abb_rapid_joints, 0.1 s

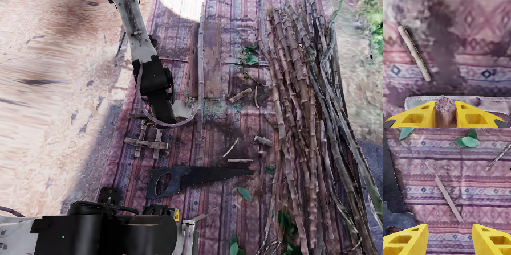R joints 8 58 59 -63 4 5, 238 -309 207, 48 -1 -88, 3 -100 2, 38. L joints -65 105 74 -58 -4 -67, 155 31 67, 8 1 -100, 5 -100 0, 14. Camera 274 -247 729, -4 35 -93, 99 12 0
T_ROB_R: MoveAbsJ [7.8,58.4,59.1,-62.6,4.5,4.9], vmax, fine, tool0;
T_ROB_R: g_MoveTo 38.0;
T_ROB_L: MoveAbsJ [-64.5,105.2,74.2,-57.8,-3.9,-67.3], vmax, fine, tool0;
T_ROB_L: g_MoveTo 14.4;

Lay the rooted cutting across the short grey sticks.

T_ROB_R: g_MoveTo 38.3;
T_ROB_L: MoveAbsJ [-65.2,104.9,73.6,-57.2,-4.5,-67.4], vmax, fine, tool0;
T_ROB_L: g_MoveTo 0.0;
